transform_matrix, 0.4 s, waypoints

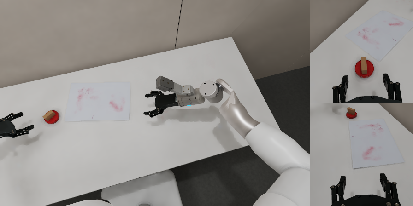R 452 -155 125, 27 82 -50, 95 -31 0, 71. L 511 336 105, 48 -72 -51, -83 -56 0, 72. Camera 148 -105 827, 39 -10 -91, -25 -97 0
right matrix: 0.150 0.952 0.266 0.452 0.476 -0.305 0.825 -0.155 0.867 0.003 -0.499 0.125; gripper: 0.071
left matrix: 0.285 -0.830 0.479 0.511 -0.417 -0.557 -0.718 0.336 0.863 0.004 -0.505 0.105; gripper: 0.072

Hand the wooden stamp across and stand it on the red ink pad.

done
